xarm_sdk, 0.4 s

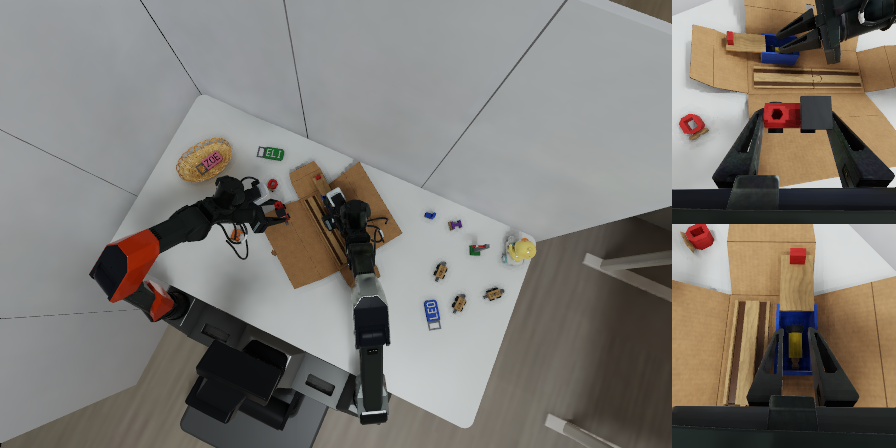R 484 0 44, 48 65 -59, 81 -59 1, 22. L 378 111 132, 46 -62 -64, -66 -72 22, 52. Camera 224 -130 1103, 19 8 -98, 41 -91 0
right.set_servo_cartesian([483.5, 0.1, 44.2, 179.0, -53.8, 54.6])
right.set_gripper_position(207)
left.set_servo_cartesian([378.1, 110.6, 131.9, 161.2, -47.7, -28.2])
left.set_gripper_position(484)

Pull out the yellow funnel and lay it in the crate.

right.set_servo_cartesian([476.6, -13.5, 66.9, 179.5, -53.4, 53.9])
right.set_gripper_position(202)
left.set_servo_cartesian([418.6, 81.5, 101.8, 168.9, -47.0, -31.8])
left.set_gripper_position(360)
